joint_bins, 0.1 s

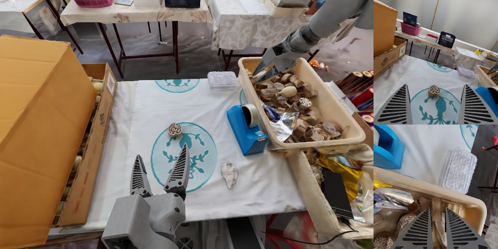R joints 23 -18 -118 -45 22 0 53, 743 -134 98, 32 13 -94, 87 35 35, 30. L joints 140 -17 -10 -166 -17 30 -11, 360 264 182, 94 0 -35, 12 -95 30, 119. Camera 232 218 542, 51 -5 -86, -3 -100 4

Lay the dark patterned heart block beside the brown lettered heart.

127 129 128 130 128 129 128 63 128 128 128 128 128 128 128 252
